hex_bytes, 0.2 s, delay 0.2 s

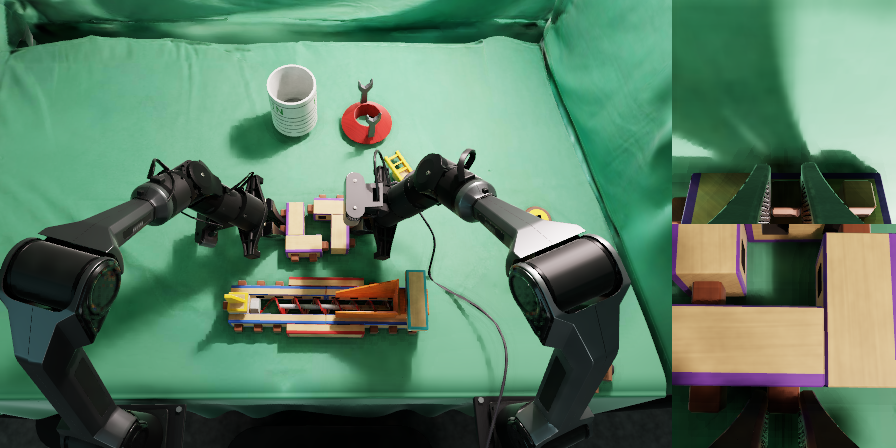R 49 824 339, -50 87 2, 1 -1 100, 13. L -93 832 334, 50 86 1, -2 0 100, 13. Camera 851, 1 92 38, 100 -1 0

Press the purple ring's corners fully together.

7FE802805800800800FFF800800800800800800FFF
